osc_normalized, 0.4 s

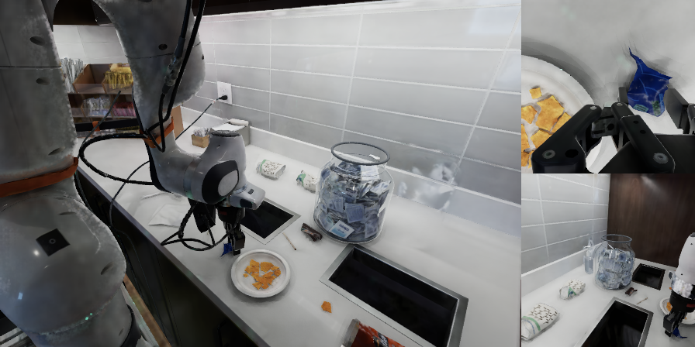R 352 100 11, 0 0 -100, 36 93 0, 42. Camera 26 -349 550, 61 63 -48, 72 -70 -1

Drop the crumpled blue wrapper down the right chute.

[0.000, -0.006, 0.022, 0.000, -0.004, -0.001, 0.27]
